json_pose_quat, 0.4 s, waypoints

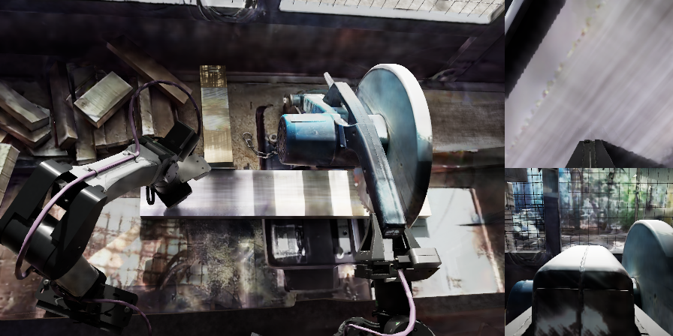R 249 -243 357, 92 35 18, 35 -94 0, 38. L 277 151 43, 11 -8 -99, -57 -82 1, 0. Camera -10 -6 968, 41 0 -91, 30 -95 13
{"right": {"position": [0.249, -0.243, 0.357], "rotation": [0.138, -0.632, -0.116, -0.754], "gripper": 0.038}, "left": {"position": [0.277, 0.151, 0.043], "rotation": [0.023, 0.952, -0.298, 0.064], "gripper": 0.000}}

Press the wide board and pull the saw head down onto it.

{"right": {"position": [0.285, -0.230, 0.415], "rotation": [0.126, -0.688, -0.119, -0.705], "gripper": 0.000}, "left": {"position": [0.277, 0.151, 0.028], "rotation": [0.021, 0.952, -0.299, 0.065]}}
